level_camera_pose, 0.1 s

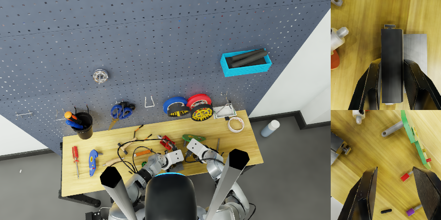R 153 1047 299, -28 83 48, 59 -24 77, 40. L 49 1109 257, 48 86 18, 31 3 -95, 22. Camera 1128, 1 90 43, 100 -1 0
R538762325472583548559476577040 L512777314548586518531503405022

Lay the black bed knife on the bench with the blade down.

R538762325472583548559476577039 L510776316548586517529502404008
